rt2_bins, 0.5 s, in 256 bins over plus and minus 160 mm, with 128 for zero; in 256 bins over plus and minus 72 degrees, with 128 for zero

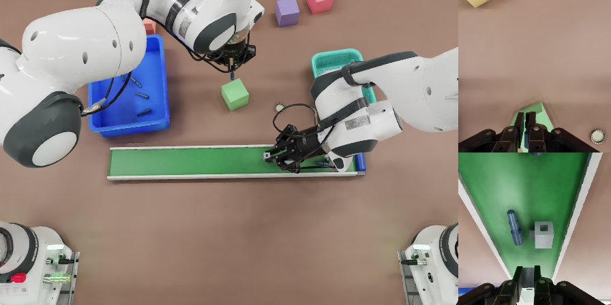R 255 -96 61, -1 71 -71, -100 -1 -1, 15. L 506 8 116, 6 0 -100, 3 -100 0, 8. Camera -86 0 1038, 34 2 -94, 0 -100 -2

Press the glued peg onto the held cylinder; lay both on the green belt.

0 126 131 123 128 128 128 253 128 127 128 128 128 128 255
